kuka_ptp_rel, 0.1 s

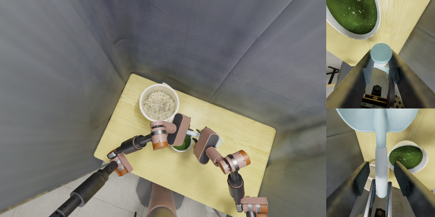R joints 149 -100 -120 -81 25 109 134, 501 -13 226, 33 26 -90, -94 5 -33, 43. L joints -125 -101 128 -100 -32 102 -143, 500 28 234, 13 -53 -84, 99 -1 16, 23. Camera 420 141 1117, 17 6 -98, 34 -94 0

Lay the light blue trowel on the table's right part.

R: PTP_REL {A1 -0.11, A2 0.12, A3 -0.01, A4 -0.10, A5 0.03, A6 -0.11, A7 0.07}
R: GRIP(0.0)
L: PTP_REL {A1 -0.09, A2 0.04, A3 -0.05, A4 0.16, A5 -0.01, A6 -0.02, A7 0.17}
L: GRIP(0.0)
